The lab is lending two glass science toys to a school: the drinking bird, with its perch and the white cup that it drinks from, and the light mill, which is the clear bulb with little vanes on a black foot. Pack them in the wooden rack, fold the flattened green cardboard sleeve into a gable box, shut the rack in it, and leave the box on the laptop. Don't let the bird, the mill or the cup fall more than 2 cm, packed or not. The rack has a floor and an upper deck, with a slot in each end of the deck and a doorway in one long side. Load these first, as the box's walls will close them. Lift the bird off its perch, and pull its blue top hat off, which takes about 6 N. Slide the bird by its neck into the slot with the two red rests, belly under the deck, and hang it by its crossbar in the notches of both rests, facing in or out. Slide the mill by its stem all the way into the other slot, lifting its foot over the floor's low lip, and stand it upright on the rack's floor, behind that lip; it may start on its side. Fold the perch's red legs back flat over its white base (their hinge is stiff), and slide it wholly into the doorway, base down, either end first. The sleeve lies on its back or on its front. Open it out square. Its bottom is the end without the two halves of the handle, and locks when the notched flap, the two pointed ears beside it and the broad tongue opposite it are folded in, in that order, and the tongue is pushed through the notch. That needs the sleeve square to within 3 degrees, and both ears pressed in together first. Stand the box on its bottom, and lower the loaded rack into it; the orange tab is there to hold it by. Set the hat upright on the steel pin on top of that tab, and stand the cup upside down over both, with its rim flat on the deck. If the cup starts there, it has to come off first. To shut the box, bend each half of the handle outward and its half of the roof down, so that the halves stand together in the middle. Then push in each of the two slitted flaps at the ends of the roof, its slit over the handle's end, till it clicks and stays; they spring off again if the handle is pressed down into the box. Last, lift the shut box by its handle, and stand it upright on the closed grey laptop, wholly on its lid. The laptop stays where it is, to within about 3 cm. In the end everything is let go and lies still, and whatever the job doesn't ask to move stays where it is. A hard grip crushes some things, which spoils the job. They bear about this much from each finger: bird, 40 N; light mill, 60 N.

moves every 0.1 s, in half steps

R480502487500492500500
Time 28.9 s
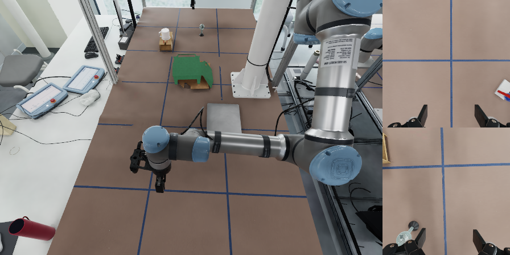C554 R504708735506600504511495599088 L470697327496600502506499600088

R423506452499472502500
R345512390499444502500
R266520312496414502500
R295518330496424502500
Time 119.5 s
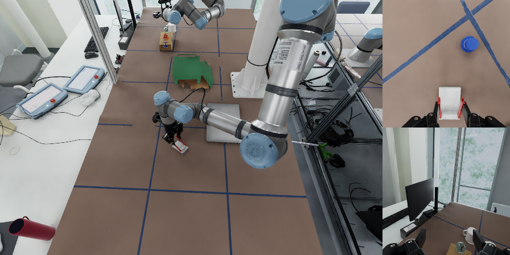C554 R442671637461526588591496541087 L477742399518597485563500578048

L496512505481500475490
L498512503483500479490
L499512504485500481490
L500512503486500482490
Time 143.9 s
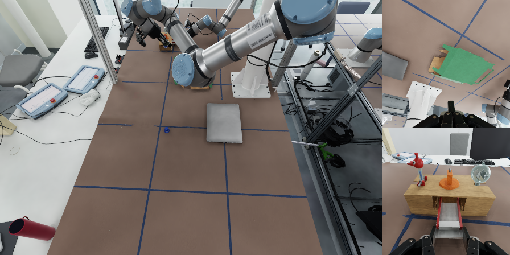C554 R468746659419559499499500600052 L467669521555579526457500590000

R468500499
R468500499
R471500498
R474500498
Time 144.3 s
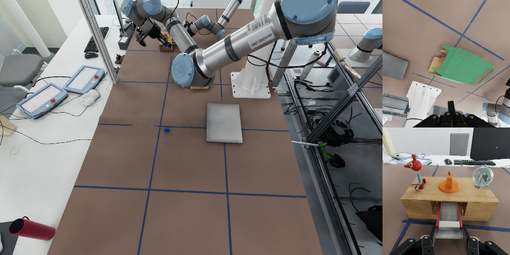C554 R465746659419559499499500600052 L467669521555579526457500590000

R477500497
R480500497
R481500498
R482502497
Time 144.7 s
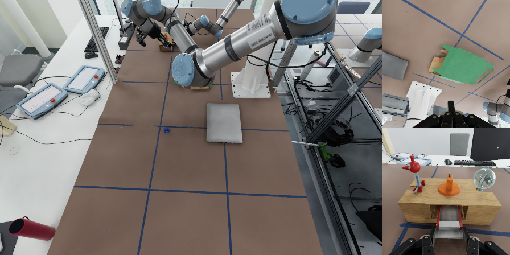C554 R462746659419559499499500600052 L467669521555579526457500590000

R484502498
R484502498
R486500499
R487500498
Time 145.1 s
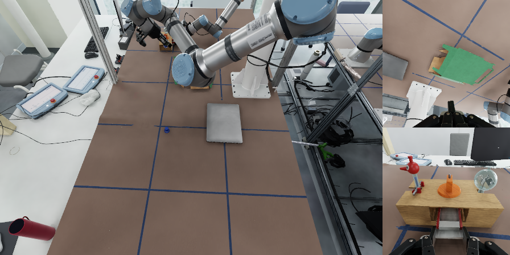C554 R461746659419559499499500600052 L467669521555579526457500590000

R487500498
R488500499
R488500499
R491500498
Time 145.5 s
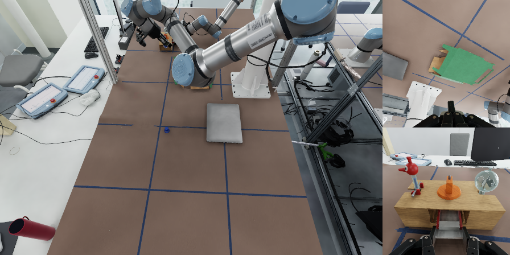C554 R459746659419559499499500600052 L467669521555579526457500590000

R491500498
R491502498
R491502498
R491502498
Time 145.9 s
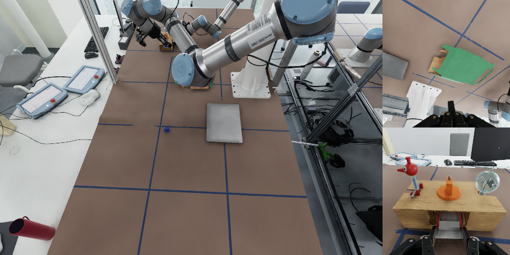C554 R458746659419559499499500600052 L467669521555579526457500590000

R490502497
R490502497
R490502497
R492502497
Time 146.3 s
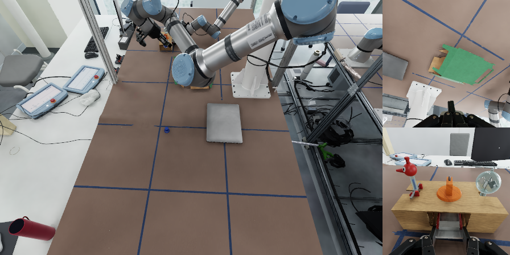C554 R457747659419559499499500600052 L467669521555579526457500590000

R494500498
hold
hold
hold
R498500499500500500514
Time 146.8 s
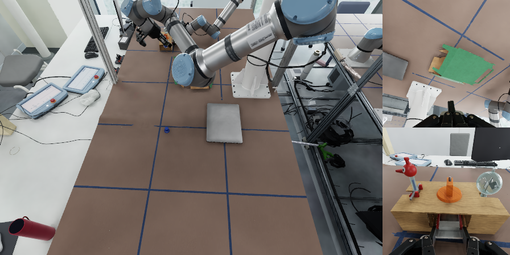C554 R457747659419559499499500600052 L467669521555579526457500590000

R501500498500500500514
R501500498500500500514
R502500501500500500514
R513496500500500500514
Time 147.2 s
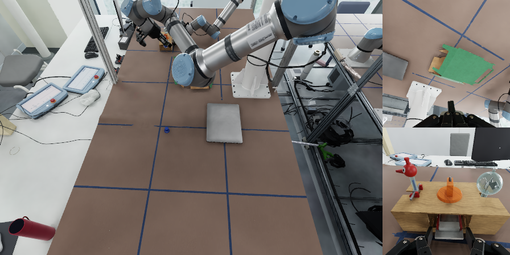C554 R457747659419559499499500600066 L467669521555579526457500590000

R524494501
R534492501
R539490502
R534492501
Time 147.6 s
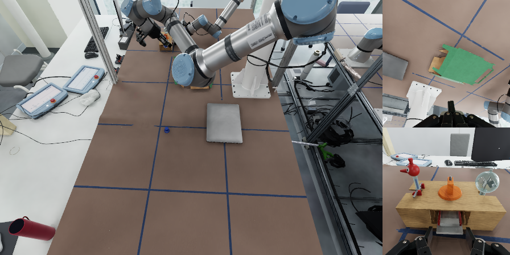C554 R460746659419559499499500600066 L467669521555579526457500590000

R526494502
R516496502
R510496503
R506494502
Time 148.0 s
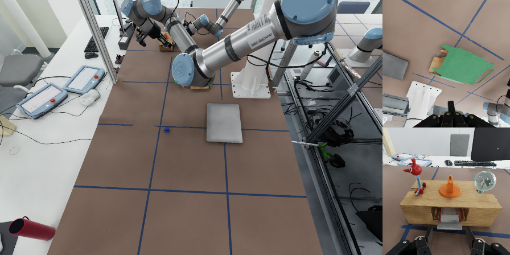C554 R462745659419559499499500600066 L467669521555579526457500590000

R503496502500500500460
R503496502500500500460
R502498501502500501460
hold
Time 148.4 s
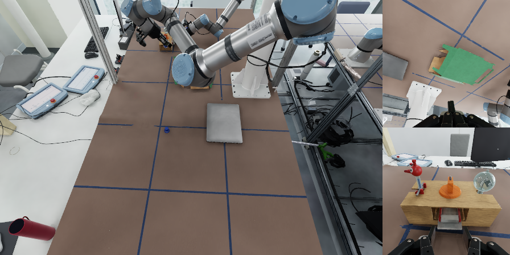C554 R462744659419559499499500600049 L467669521555579526457500590000

R502500501502502501469
R502500501500500500484
R495500504
R488500503
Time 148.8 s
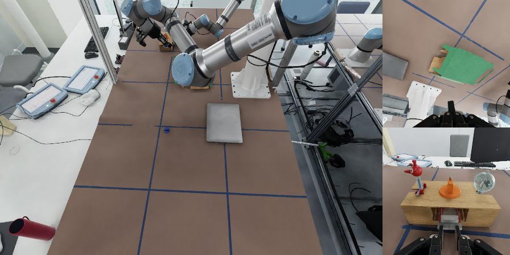C554 R462744659419559499499500600026 L467669521555579526457500590000

R482500501
R477500500
R476500499
R476500499
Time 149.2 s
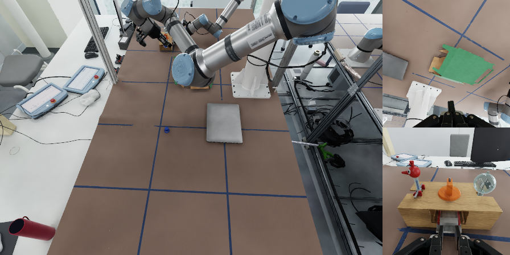C554 R460744659419559499499500600025 L467669521555579526457500590000

R477500497
R478498499
R481498498
R483498499
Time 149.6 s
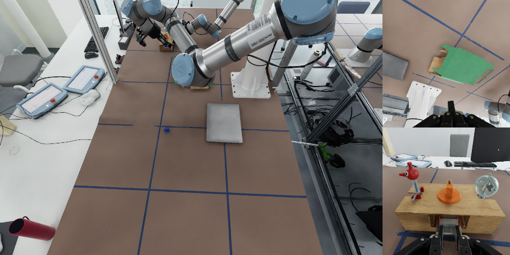C554 R458744659419559499499500600025 L467669521555579526457500590000

R486498499
R486500499
R487500498
R487500498
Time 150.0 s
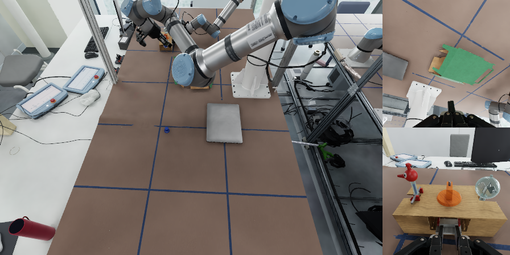C554 R457744659419559499499500600025 L467669521555579526457500590000

R488500499
R488498499
R488498499
R488498499
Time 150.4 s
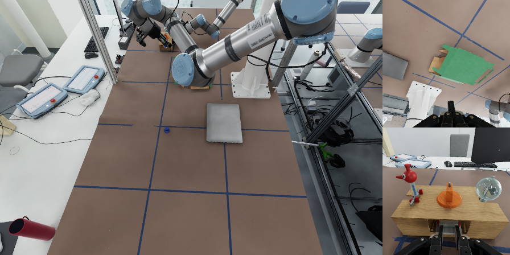C554 R456744659419559499499500600025 L467669521555579526457500590000

R488498499
R488498499
R488500499
R491500498
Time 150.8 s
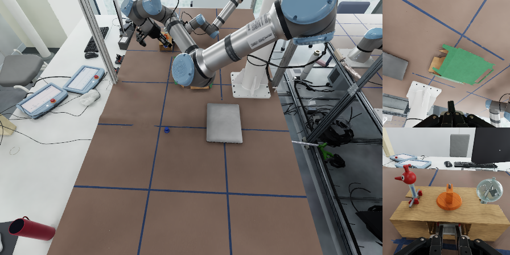C554 R454744659419559499499500600025 L467669521555579526457500590000

R491500498
R491498498
R493498500
R494498498
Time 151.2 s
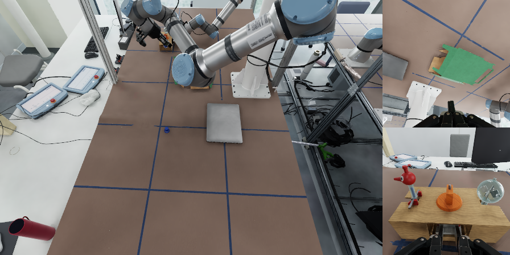C554 R454744659419559499499500600025 L467669521555579526457500590000

R496498499
hold
hold
R524476498500500500475
R551452499500500500475
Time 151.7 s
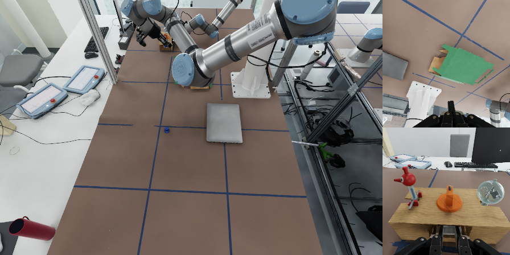C554 R454743659419559499499500600025 L467669521555579526457500590000

R576420500500500500475
R592396502
R574412501500502500484
R552436502
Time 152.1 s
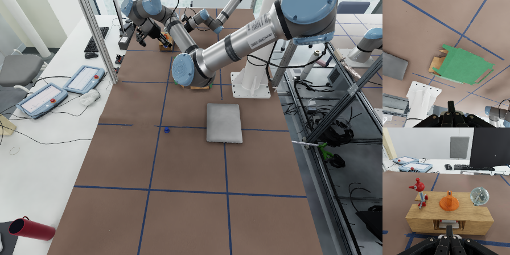C554 R462734659419559499499500600000 L467669521555579526457500590000

R530462500
R516482502
R509492502
R506496502
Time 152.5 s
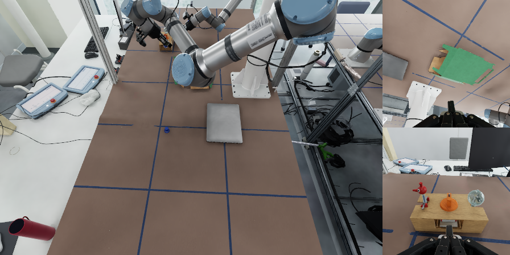C554 R465730659419559500500500600000 L467669521555579526457500590000

hold
hold
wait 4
L500504500502502501500
L497510500503506502500
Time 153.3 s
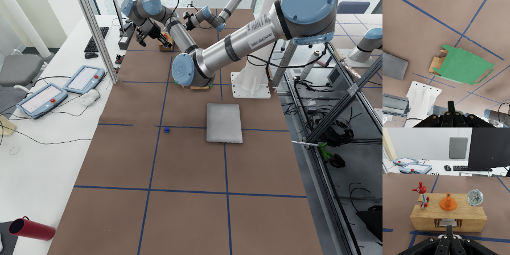C554 R466730659419559500500500600000 L467669521555579526457500590000

L494520501505514506500
L492536501509522512500
L486552502512530517500
L482566504517540521500
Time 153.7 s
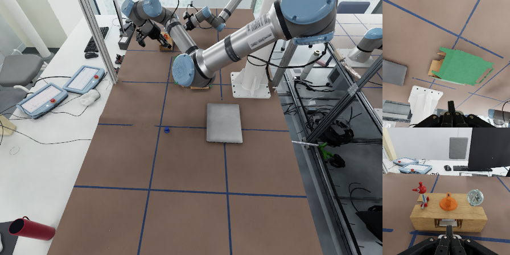C554 R466730659419559500500500600000 L467671521554580525463496593000

L478580506519548525500
L474592508523556530500
L470602513527562533500
L468610516529568537500
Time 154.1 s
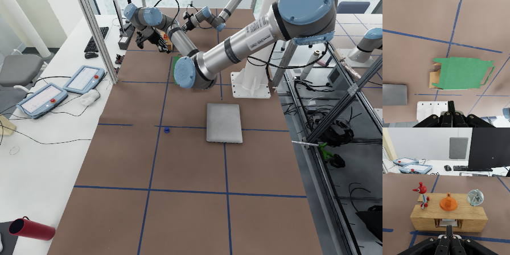C554 R466730659419559500500500600000 L463682522549585521487483598000

L466618522533572540500
L465622526535576544500
L464626531537580548500
L465626536538582549500
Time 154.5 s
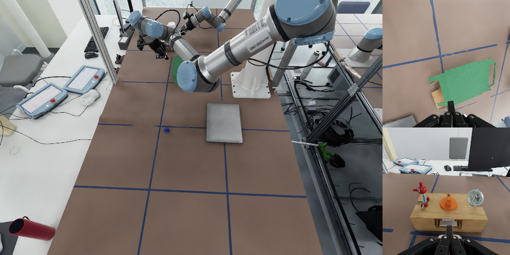C554 R466730659419559500500500600000 L459696525539590520521470593000

L467624543538582552500
L471620548540582553500
L476614552542582554500
L480606555543580555500
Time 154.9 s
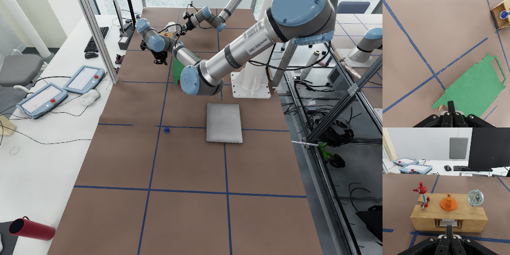C554 R466730659419559500500500600000 L455710531526593524558465574000

L485598556542576557500
L492590557540574556500
L498580556540568556500
L504570554540564553500
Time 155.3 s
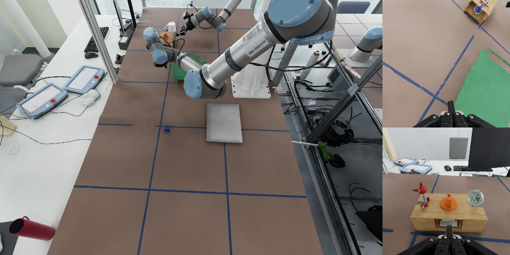C554 R466730659419559500500500600000 L453721538513593534584471546000

L508560552538560552500
L512550547537554548500
L516542542535548544500
L518534536530542540500
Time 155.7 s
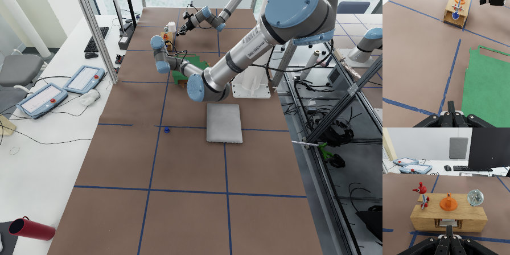C554 R466730659419559500500500600000 L454727544504589546597485521000

L520526530526536535500
L519520525523530530500
L517516518519524525500
L513512512514516518500
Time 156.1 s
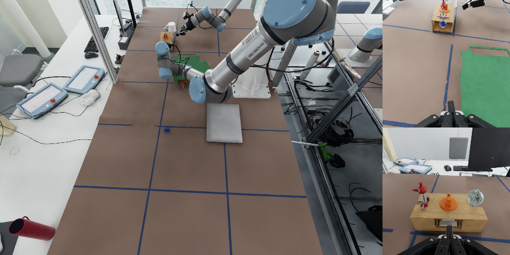C554 R466730659419559500500500600000 L456729547500584554600495508000

L510510507509510512500
L506506502505506506500
L504506501
L503506500
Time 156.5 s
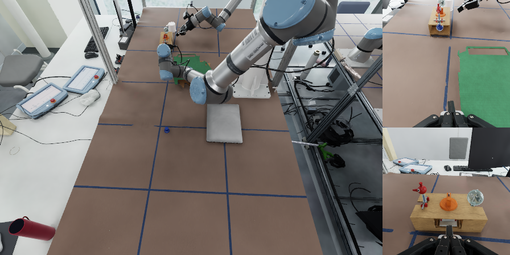C554 R466730659419559500500500600000 L457729548498582557600500504000

L501504498
L501504498
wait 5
R505500484500498497500
R524498443498498493500
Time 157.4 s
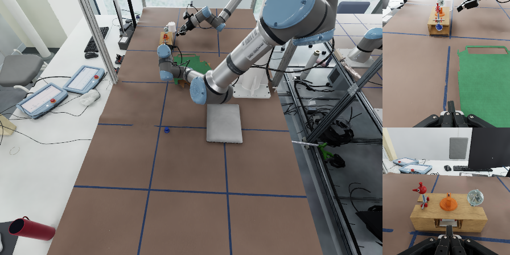C554 R466730659419559500500500600000 L457730548498582557600500503000

R550494385495496484500
R586484324491494476500
R625470279489494469500
R609472317491494473500
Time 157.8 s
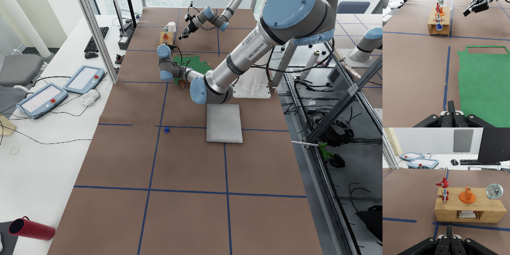C554 R474728641425566496498503600000 L457730548498582557600500503000

R634456308490494470500
R652444314490494467500
R665432319491494466500
R662428339491496468500
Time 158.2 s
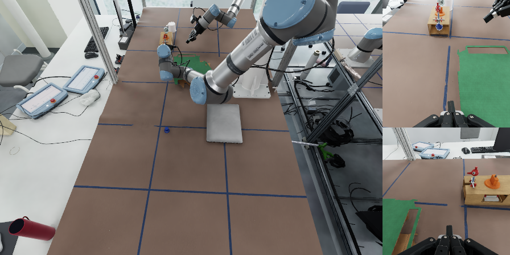C554 R491722618434575492496508600000 L457730548498582557600500503000

R633436378495496474500
R592454422496498482500
R555470457498498489500
R530484477499500494500
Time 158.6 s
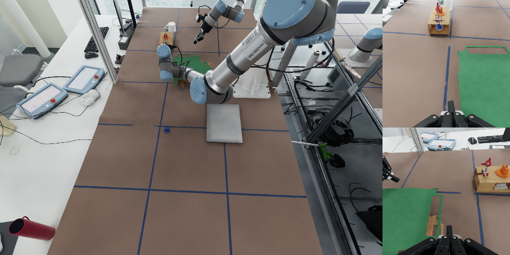C554 R504716607441580490496510599000 L457730548498582557600500503000

R514492488
R508496493
R502498497
hold
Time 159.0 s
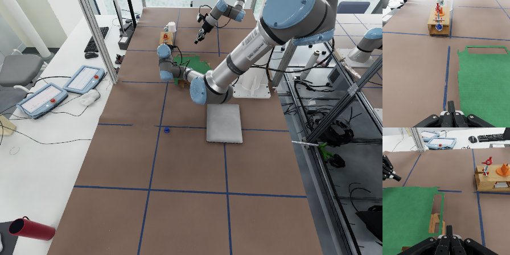C554 R505716606441580490496510599000 L457730548498582557600500503000

hold
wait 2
R511516476498498496500
R544558415496498485500
R596608334495496471500
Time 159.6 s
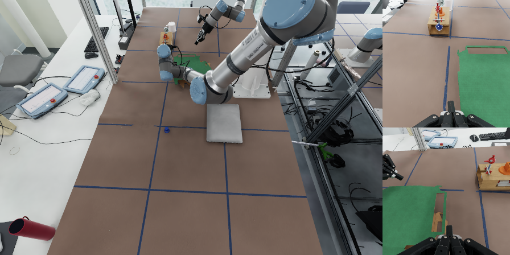C554 R507718602443581489496511599000 L457730548498582557600500503000

R592602346496496472500
R643626285496496462500
R616594334497498470500
R662602294499496464500
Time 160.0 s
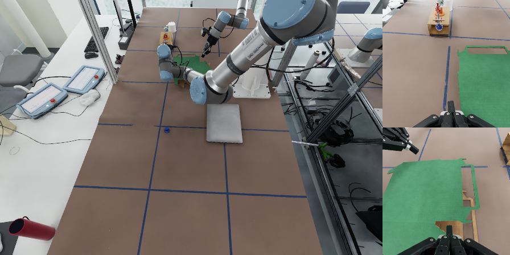C554 R519730582453587487496513599000 L457730548498582557600500503000

R629574344499498474500
R655572326500498470500
R639556350499498474500
R607540388500498480500
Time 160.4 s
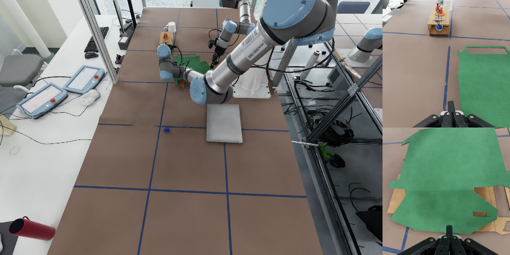C554 R537740559465593486497514599000 L457730548498582557600500503000

R573526427500498487500
R542514461500500493500
R521508483
R510506493
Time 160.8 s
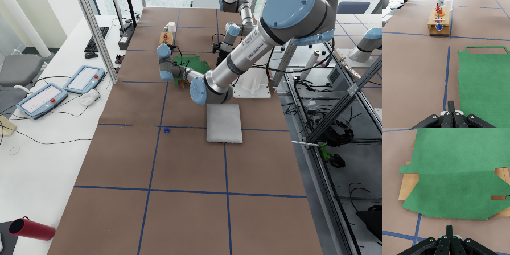C554 R544742553469594485497514599000 L457730548498582557600500503000

R504504498
R503504500
hold
hold
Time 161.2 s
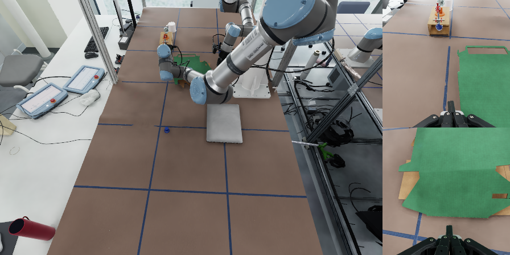C554 R545742552470594486497514599000 L457730548498582557600500503000

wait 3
R494510501 L500512503
R490520500 L501524506
R486530499 L503536510
R488528499 L504534508
R487530498 L509538512
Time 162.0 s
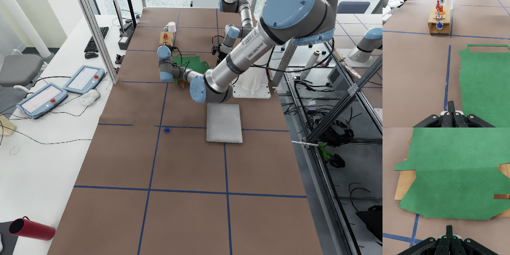C554 R544745553470594486497514599000 L457733549498582557600500503000

R485534496 L508540513
R484538495 L508544513
R486530495 L506536512
R490522497 L518528509
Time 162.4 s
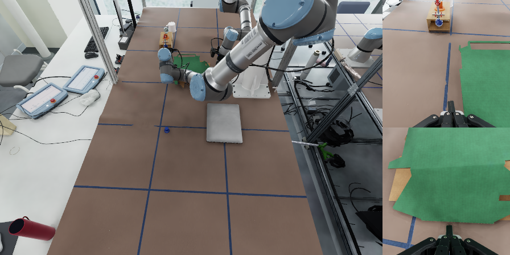C554 R542749552470594486497514599000 L457737550498582557600500503000

R494512498 L530518507
R497504498 L531510506
R487502498 L526496502
R480500497 L520484500
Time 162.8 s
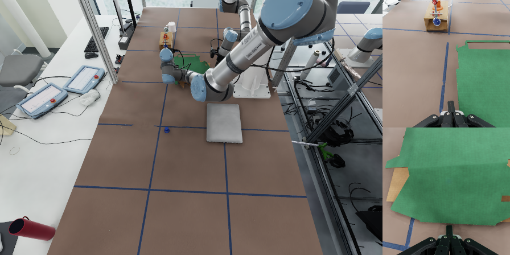C554 R541751552470594486497514599000 L459738551498582557600500503000

R480498497 L514482498
R474498498 L513476500498498499500
R471498498 L511474498
R473498499 L508476499498496499500
